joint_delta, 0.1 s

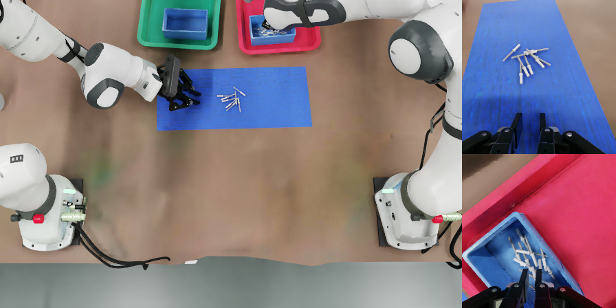R joints 22 40 14 -99 -12 137 -17, 550 -144 49, 0 1 -100, 85 -52 0, 12. L joints 16 51 -42 -144 46 196 40, 313 104 17, -7 -69 -72, -99 11 0, 24. Camera -158 -23 1257, 23 1 -97, 0 -100 -1

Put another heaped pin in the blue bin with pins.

R502429509464512465518501 L500502500502498496499501
